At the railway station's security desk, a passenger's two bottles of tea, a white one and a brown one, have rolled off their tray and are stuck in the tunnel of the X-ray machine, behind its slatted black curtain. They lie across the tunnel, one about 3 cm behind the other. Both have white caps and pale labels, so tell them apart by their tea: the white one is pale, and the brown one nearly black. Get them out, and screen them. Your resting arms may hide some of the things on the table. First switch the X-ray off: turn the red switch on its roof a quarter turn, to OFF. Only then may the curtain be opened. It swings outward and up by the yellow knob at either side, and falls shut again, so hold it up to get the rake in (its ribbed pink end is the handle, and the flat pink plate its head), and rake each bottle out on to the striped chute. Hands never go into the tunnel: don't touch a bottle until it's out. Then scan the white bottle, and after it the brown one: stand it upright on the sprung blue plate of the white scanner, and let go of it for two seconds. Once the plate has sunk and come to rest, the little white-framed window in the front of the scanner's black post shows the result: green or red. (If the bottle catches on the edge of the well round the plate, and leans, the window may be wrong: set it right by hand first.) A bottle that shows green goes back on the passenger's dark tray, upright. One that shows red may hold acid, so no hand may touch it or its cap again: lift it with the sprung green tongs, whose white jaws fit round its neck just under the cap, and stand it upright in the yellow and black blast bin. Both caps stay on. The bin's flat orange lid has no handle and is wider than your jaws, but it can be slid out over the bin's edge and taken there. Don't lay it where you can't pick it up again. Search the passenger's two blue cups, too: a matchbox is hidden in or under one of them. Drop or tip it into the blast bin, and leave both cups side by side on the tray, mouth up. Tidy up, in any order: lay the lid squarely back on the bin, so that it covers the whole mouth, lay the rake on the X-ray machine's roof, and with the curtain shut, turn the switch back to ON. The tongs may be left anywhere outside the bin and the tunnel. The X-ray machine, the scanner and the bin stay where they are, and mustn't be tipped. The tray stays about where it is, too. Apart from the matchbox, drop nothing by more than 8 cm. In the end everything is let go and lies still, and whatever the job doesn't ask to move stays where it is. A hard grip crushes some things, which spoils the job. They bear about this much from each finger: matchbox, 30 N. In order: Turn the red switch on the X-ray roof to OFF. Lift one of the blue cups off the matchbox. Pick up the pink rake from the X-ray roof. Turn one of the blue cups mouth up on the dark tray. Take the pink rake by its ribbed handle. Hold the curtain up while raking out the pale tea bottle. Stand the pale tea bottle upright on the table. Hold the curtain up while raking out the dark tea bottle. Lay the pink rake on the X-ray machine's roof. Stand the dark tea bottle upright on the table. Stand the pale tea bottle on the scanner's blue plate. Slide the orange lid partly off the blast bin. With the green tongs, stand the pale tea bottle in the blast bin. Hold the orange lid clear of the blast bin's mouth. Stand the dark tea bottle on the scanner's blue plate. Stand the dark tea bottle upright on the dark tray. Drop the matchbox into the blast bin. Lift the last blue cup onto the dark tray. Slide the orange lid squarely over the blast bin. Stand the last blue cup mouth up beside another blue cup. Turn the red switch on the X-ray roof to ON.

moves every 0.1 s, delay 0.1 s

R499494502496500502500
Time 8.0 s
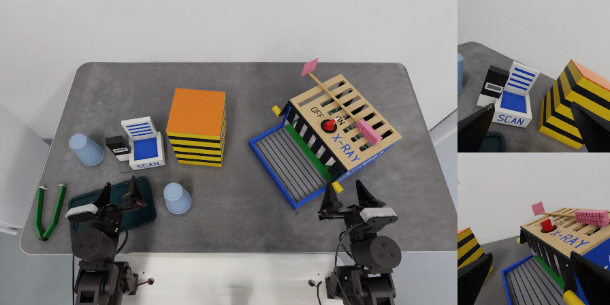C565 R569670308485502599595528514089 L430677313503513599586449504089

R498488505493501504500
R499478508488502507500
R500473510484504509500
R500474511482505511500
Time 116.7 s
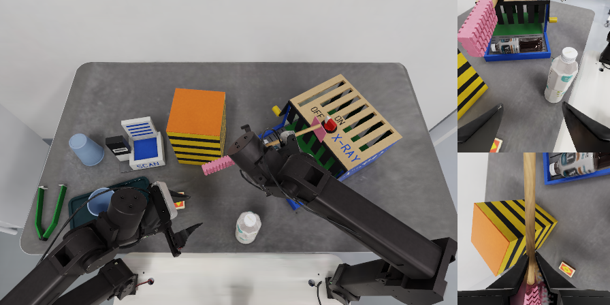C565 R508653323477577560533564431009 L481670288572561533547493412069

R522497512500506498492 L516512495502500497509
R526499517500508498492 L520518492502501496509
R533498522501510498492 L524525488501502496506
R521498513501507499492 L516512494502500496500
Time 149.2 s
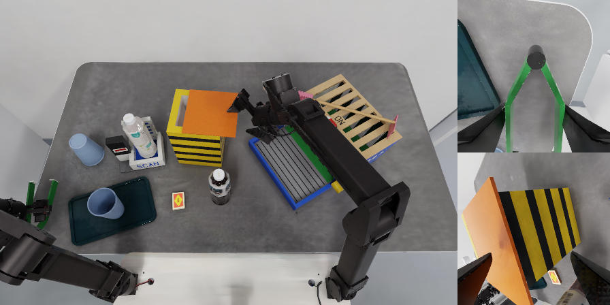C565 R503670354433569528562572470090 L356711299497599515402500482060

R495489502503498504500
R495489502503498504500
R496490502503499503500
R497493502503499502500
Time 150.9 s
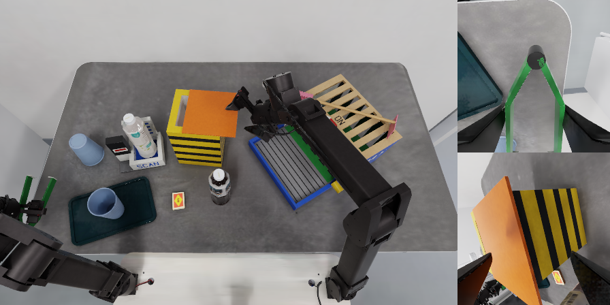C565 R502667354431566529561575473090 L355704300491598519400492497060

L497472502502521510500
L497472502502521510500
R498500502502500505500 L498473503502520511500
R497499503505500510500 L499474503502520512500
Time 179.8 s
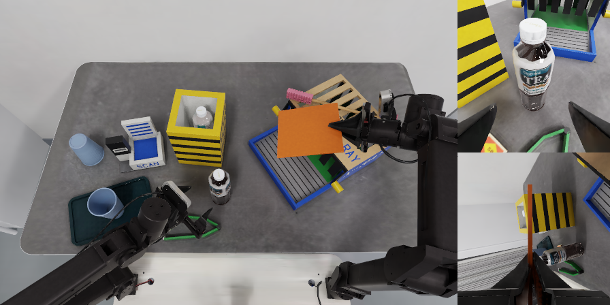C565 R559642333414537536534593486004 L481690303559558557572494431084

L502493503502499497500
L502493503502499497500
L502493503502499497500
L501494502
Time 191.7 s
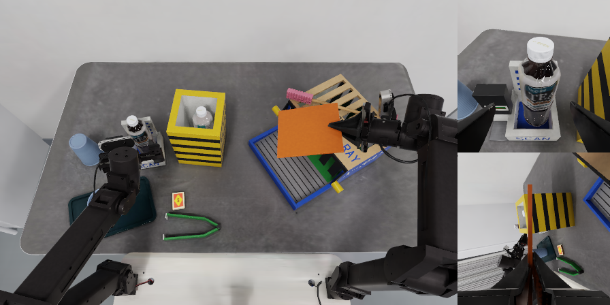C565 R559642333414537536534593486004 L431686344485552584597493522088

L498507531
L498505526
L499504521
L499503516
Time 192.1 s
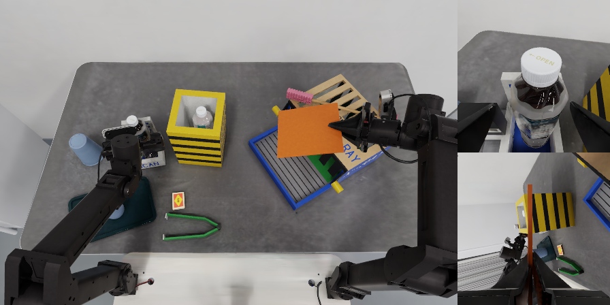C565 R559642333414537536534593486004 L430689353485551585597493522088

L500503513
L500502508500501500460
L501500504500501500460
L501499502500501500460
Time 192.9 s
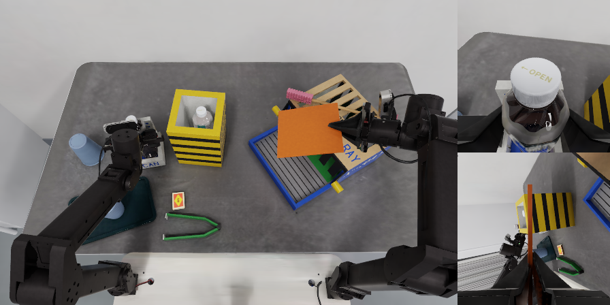C565 R559642333414537536534593486004 L429690358486551585598492521057

L499478500501500500490
L499467498
L499461497
L499460497
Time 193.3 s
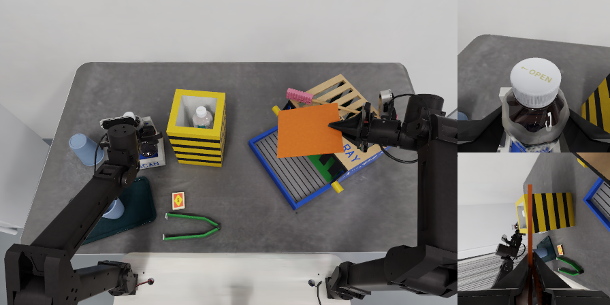C565 R559642333414537536534593486004 L429685357486553583598493520057

L500453501506500499490
L500462503507499499490
L500474505507499499490
L499481505507499499490
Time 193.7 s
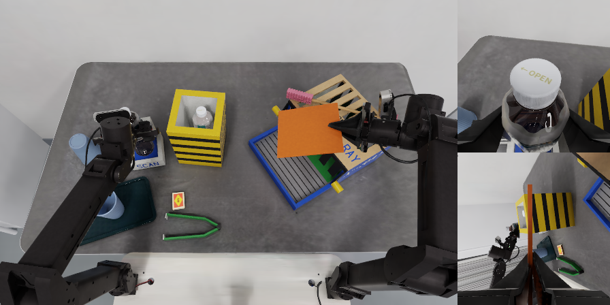C565 R559642333414537536534593486004 L429677355486556582598494520057

L499480506507499499490
L500479507508499499490
L500479506508499499490
L499481506507499500490
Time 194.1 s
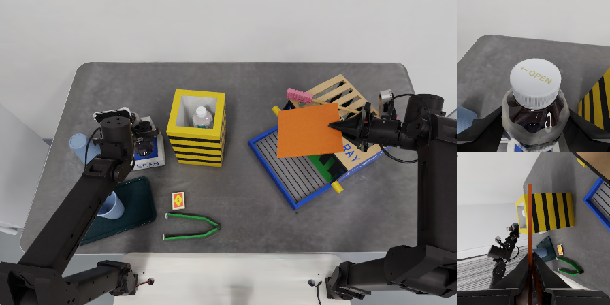C565 R559642333414537536534593486004 L429677355486555582598494520057

L499486504505499500490
L499493502503500500490
hold
hold
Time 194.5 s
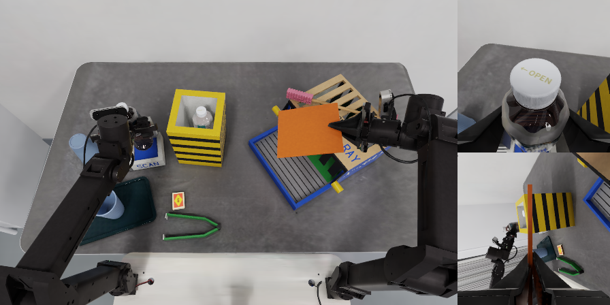C565 R559642333414537536534593486004 L429672357486551585598492521057

hold
hold
L504501492
L507501485
L509500473499501500490
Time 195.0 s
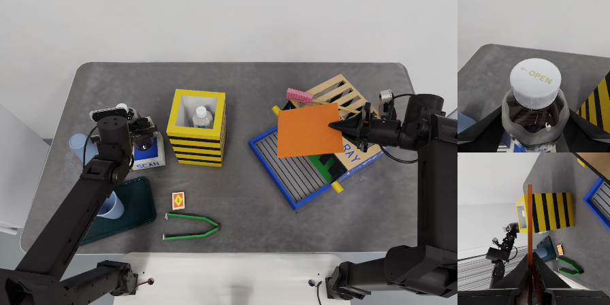C565 R559642333414537536534593486004 L430672355486550585598492520057

L509502465
L506503469498500500490
L499504469498500501490
L492503465498501501490
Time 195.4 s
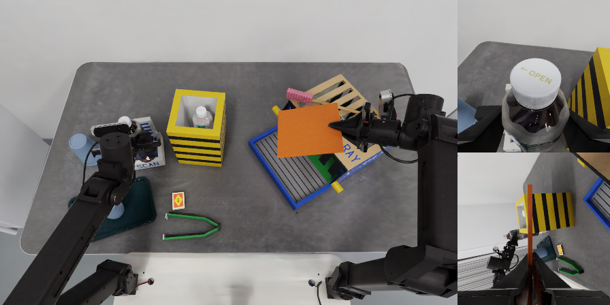C565 R559642333414537536534593486004 L433671344489550586598492517057

L492503472
L484504478
L475505480498502501490
L472505480498502502490
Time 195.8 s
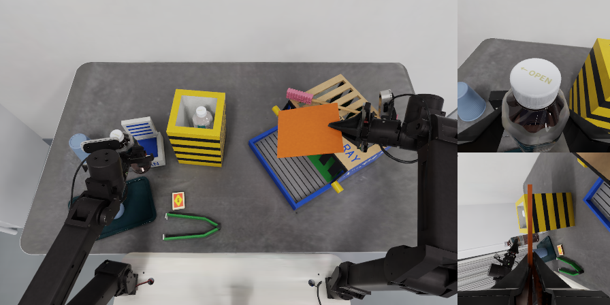C565 R559642333414537536534593486004 L429671335490550586598491517057

L475508480498503502490
L477512479498505500490
L485511484497505500490
L500517485498505500490
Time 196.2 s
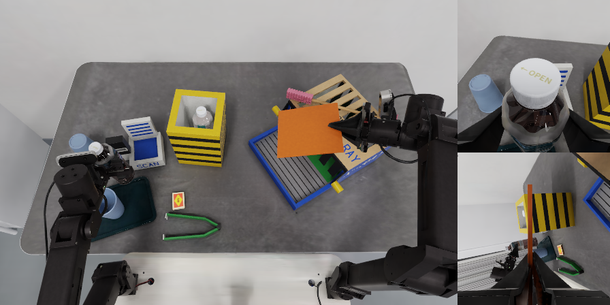C565 R559642333414537536534593486004 L417673327488550586598492518057

L514523482499506500490
L518527483499505499490
L515526487499503499490
L508522494
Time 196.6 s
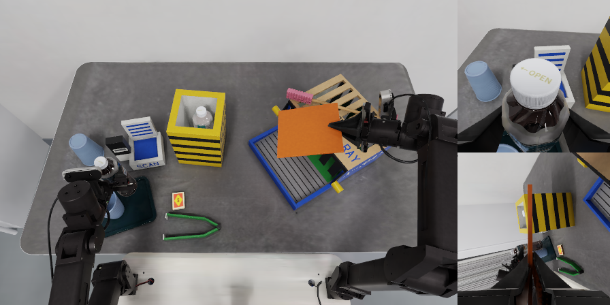C565 R559642333414537536534593486004 L420681320493551586599493512057

L503518498
L501514501
L501513502
L501512502
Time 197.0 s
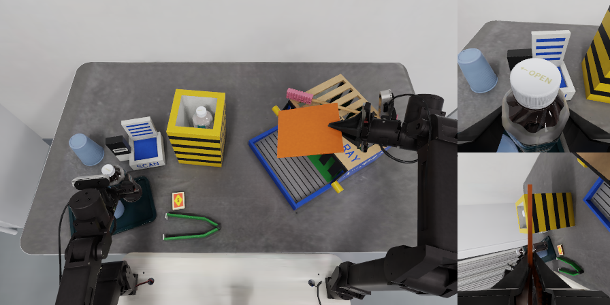C565 R559642333414537536534593486004 L421688319493552585599493513057

L501510502
L502506501
L502502501
L501501500499501499533
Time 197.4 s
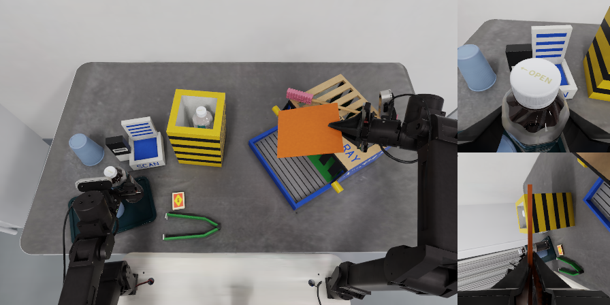C565 R559642333414537536534593486004 L421692319493551586599493513057

L501501500499501499533
L502503500499501499527
L503517494493501499507
L502517494493501499500
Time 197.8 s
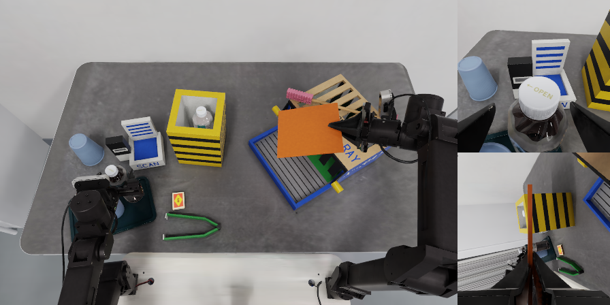C565 R559642333414537536534593486004 L421688321493547588599493512087

L501511496495501499500
L501506498
L501501491497500500500
L502496484497500500500
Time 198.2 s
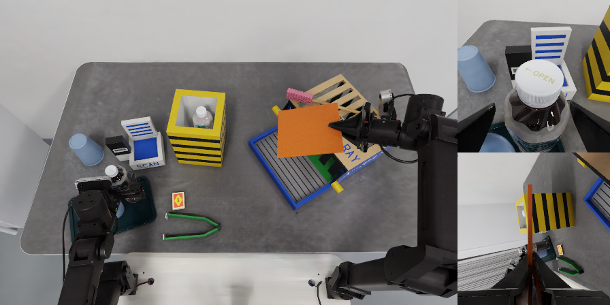C565 R559642333414537536534593486004 L421691319493551586599492512088

L503490475495500500500
L504486468493500499500
L503491473493500499500
L510494479490500499500
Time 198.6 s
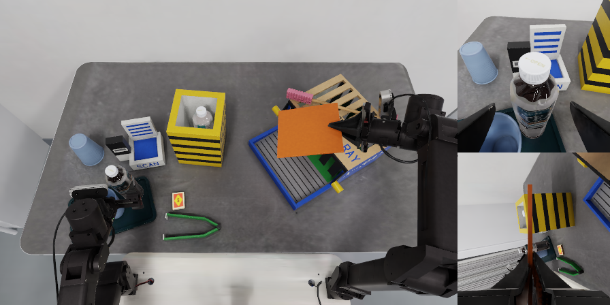C565 R559642333414537536534593486004 L423686310494555583599493512088

L518493484487500499500
L526491493485498499500
L529496501483496498500
L521499503488495499500
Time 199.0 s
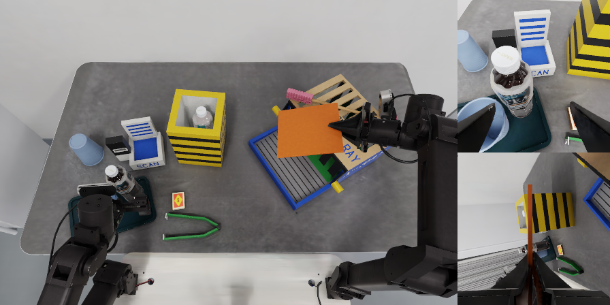C565 R559642333414537536534593486004 L431683306498566575599493509088

L520505504487495499500
L525511505484496499500
L518510504488497499500
L515515502488497499493
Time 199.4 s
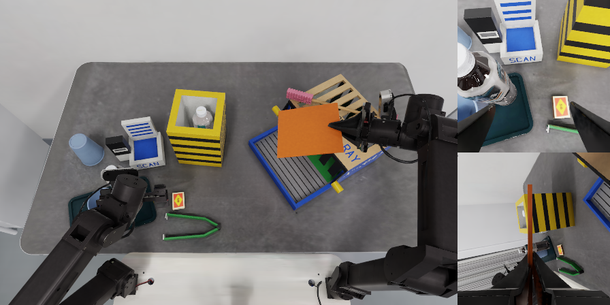C565 R559642333414537536534593486004 L442686307497581558599494513088

L519521503486498498493
L518520503487499498495
L517521502488499498493
L517524503487499499493
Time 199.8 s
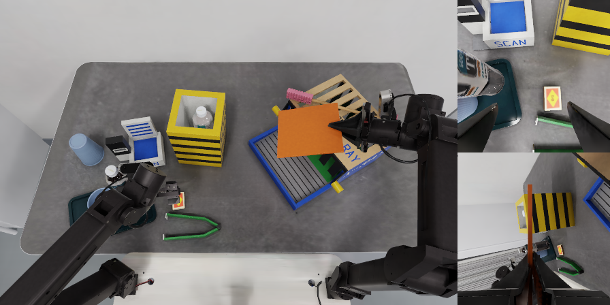C565 R559642333414537536534593486004 L449693308498590544599495516080

L517525503487499499500
L515520503490499499494
L512516503492500499495
L510514502493500499500
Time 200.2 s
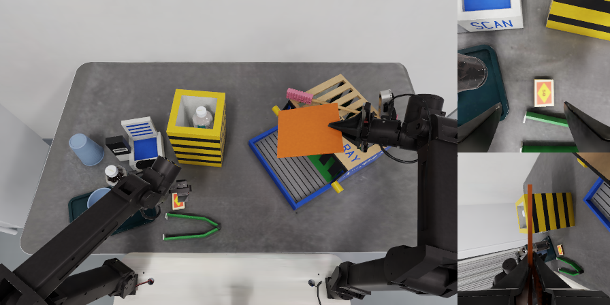C565 R559642333414537536534593486004 L454701308498595531598496517073

L508511502494499499500
L506509502495499500500
L504508501496499500500
L504507501496500500500
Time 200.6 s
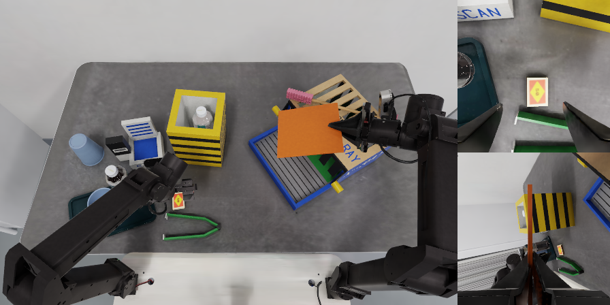C565 R559642333414537536534593486004 L458705309500597522598496518071

L504507501496500500500
L504507501496500500500
L503507501496500500500
L501504501
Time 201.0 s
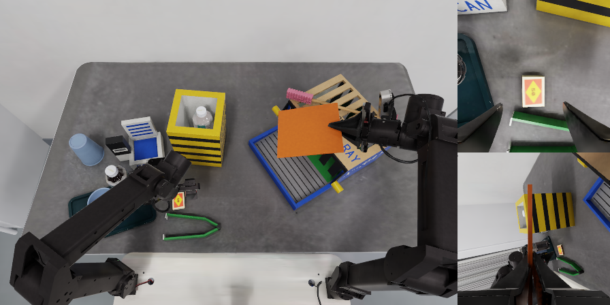C565 R559642333414537536534593486004 L460708309501598518598496518071

hold
hold
hold
hold
hold
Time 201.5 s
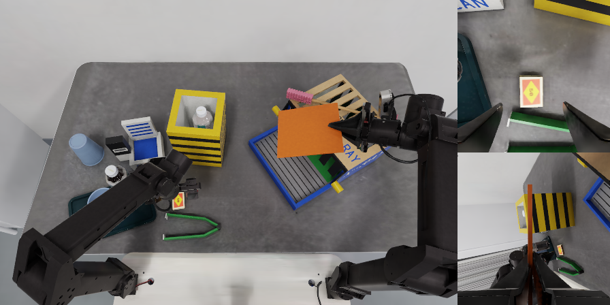C565 R559642333414537536534593486004 L460708309501599517598496518071

hold
hold
L499510500
L499520500500499501500
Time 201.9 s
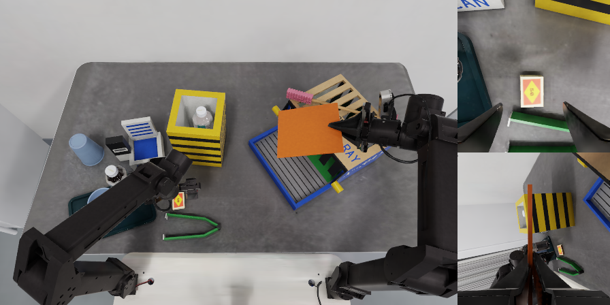C565 R559642333414537536534593486004 L460709309501599516598496518071

L500527501
L500529502
L501525503
L500521503502499500500
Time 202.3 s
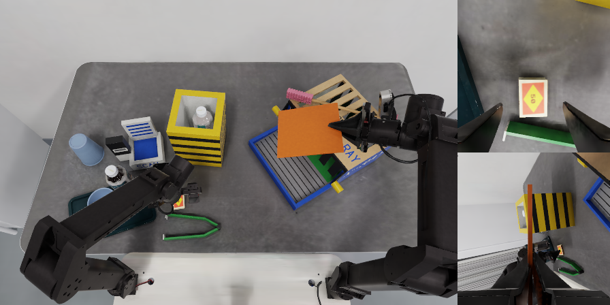C565 R559642333414537536534593486004 L460717308500599515598497518071

L500515503
L500513502
L500507502501499500465
L499503501501499500465
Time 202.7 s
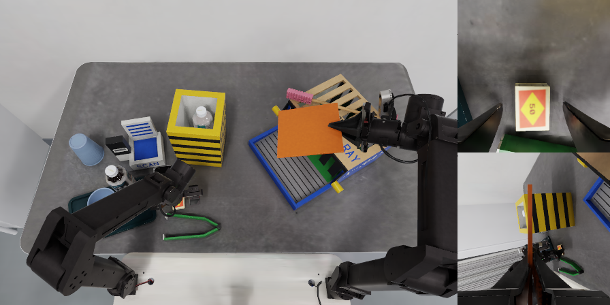C565 R559642333414537536534593486004 L460724309500599516598497519071

L499501501501499500478
hold
hold
hold
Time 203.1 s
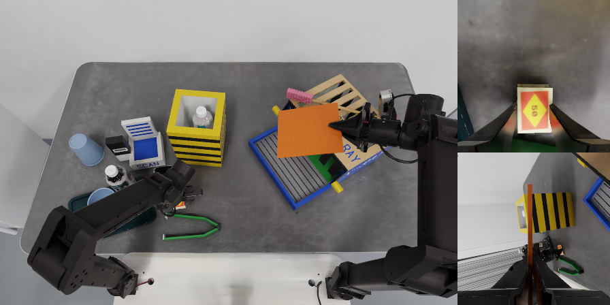C565 R559642333414537536534593486004 L460724309500599516598497519036

hold
L499493500
L499485499
L500473500
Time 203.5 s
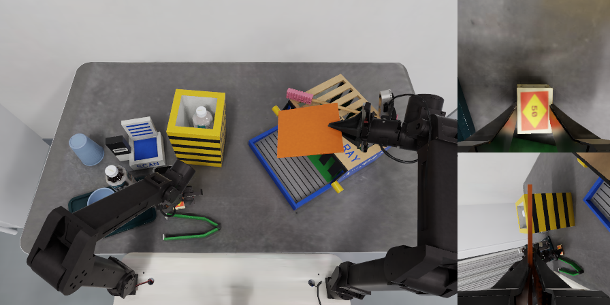C565 R559642333414537536534593486004 L460724309500599517598497520036

L500467499
L500469498
L499473497
L499485497
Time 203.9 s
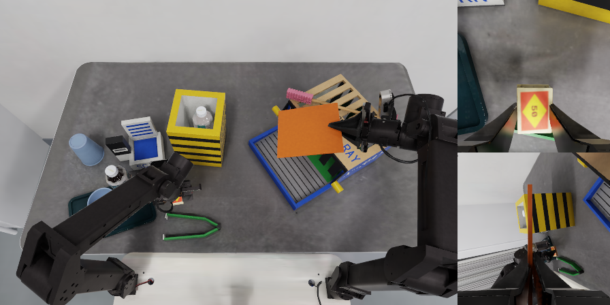C565 R559642333414537536534593486004 L460712310500598518598496520036

L500494498
hold
hold
hold
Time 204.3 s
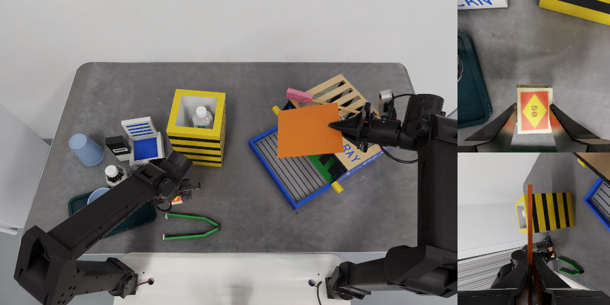C565 R559642333414537536534593486004 L460710309500599517598497520036

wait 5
L501492501503502497500
L501485503507503495500
L502475505512505492500
L503470507516507491500
L504466508518508490500
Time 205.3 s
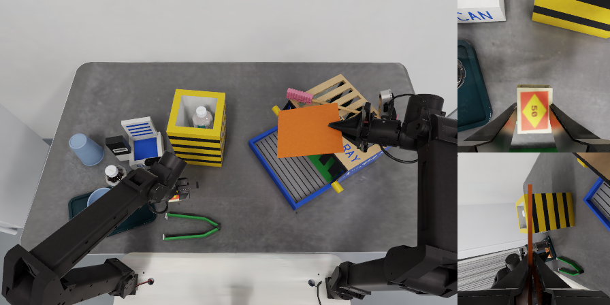C565 R559642333414537536534593486004 L460705310505597525598490517036

L504466509519508491500
L504466509519508492500
L504465509520508492500
L504465509521508493500
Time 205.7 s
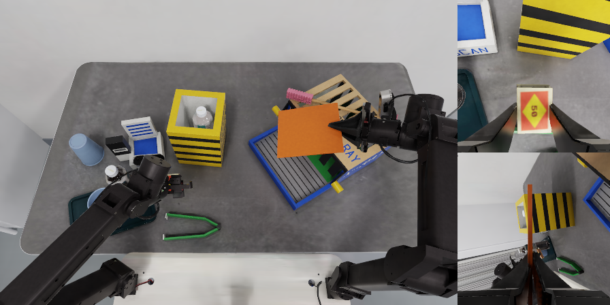C565 R559642333414537536534593486004 L461691314520585548597475503036

L505464509521508494500
L505463510522507495500
L505463510523507495500
L504464512523506496500
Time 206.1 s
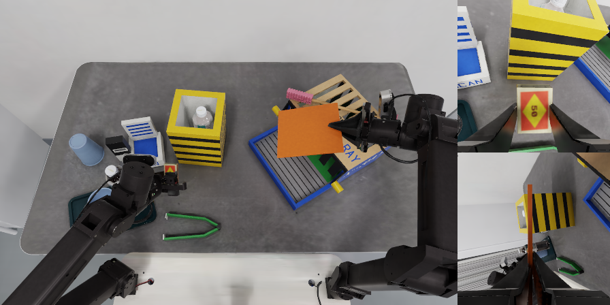C565 R559642333414537536534593486004 L462678317530568566595470488036

L504464513523505497500
L505465515524505498500
L505466516524505498500
L504469520525504498500
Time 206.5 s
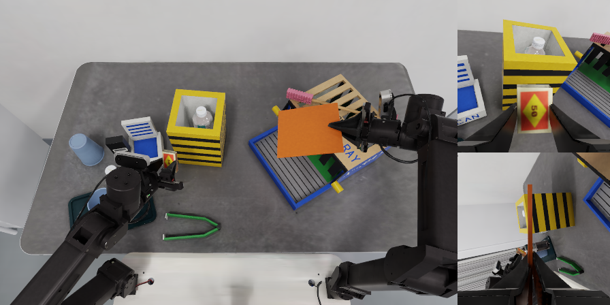C565 R559642333414537536534593486004 L463668321536550579593471476036

L506471522525504498500
L507474526525504499500
L507476529526504499500
L507480532526503500500
